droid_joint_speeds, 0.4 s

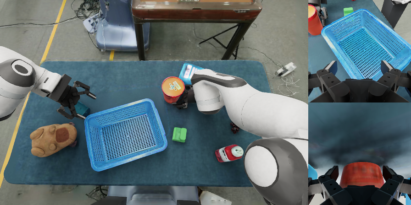R joints -19 43 24 -110 64 151 6, 642 -123 15, 25 66 -71, -93 35 1, 85. L joints 2 9 15 -120 -35 101 95, 482 260 227, -19 -62 -76, -96 29 0, 85. Camera 253 -31 859, 38 3 -92, 5 -100 -2

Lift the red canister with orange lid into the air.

[-0.01, 0.00, 0.01, 0.00, -0.01, 0.01, 0.00, 0.00, 0.00, 0.00, 0.00, 0.00, 0.00, 0.00, 0.00, 0.00]
